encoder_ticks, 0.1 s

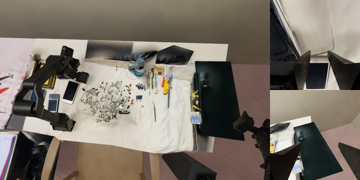R joints 0 70 74 -44 0 1, 355 -397 281, 77 0 -64, -1 -100 -1, 86. L joints 17 100 58 -50 0 11, 266 478 14, -3 -1 -100, 9 -100 1, 39. Camera 160 52 912, 19 7 -98, 37 -93 0
2051,2845,2895,1547,2050,2058,86,2236,3184,2704,1479,2048,2174,39

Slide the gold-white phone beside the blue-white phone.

2051,2845,2895,1547,2050,2058,86,2240,3161,2675,1482,2047,2179,40
